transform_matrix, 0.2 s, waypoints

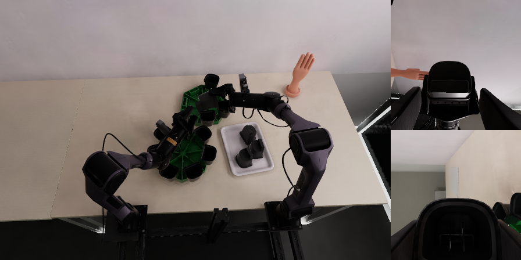R 403 -33 265, 24 95 -20, 0 -21 -98, 74. L 342 55 248, 83 -55 11, 0 21 98, 62. Camera -178 41 1010, 50 0 -86, -1 -100 -1
right matrix: 0.971 -0.004 0.240 0.403 -0.236 -0.207 0.949 -0.033 0.046 -0.978 -0.202 0.265; gripper: 0.074
left matrix: 0.559 0.005 0.829 0.342 0.811 0.206 -0.548 0.055 -0.174 0.978 0.111 0.248; gripper: 0.062

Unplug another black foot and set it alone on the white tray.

right matrix: 0.971 -0.006 0.238 0.403 -0.234 -0.206 0.950 -0.032 0.044 -0.978 -0.202 0.265; gripper: 0.057
left matrix: 0.565 0.007 0.825 0.365 0.806 0.208 -0.554 0.037 -0.176 0.978 0.111 0.251
